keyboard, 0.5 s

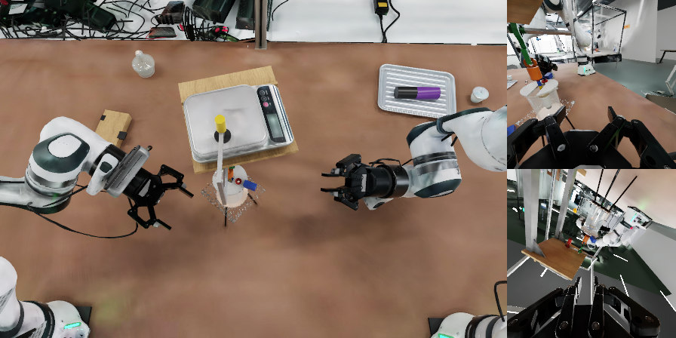R 166 773 321, -88 -43 -18, -5 47 -88, 31. L -177 820 262, 81 34 -47, -50 0 -87, 88. Camera 1023, -1 91 42, 100 1 0

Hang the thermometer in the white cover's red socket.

R> d48 f7 w24 i12 q6 l1 x1 L> x1
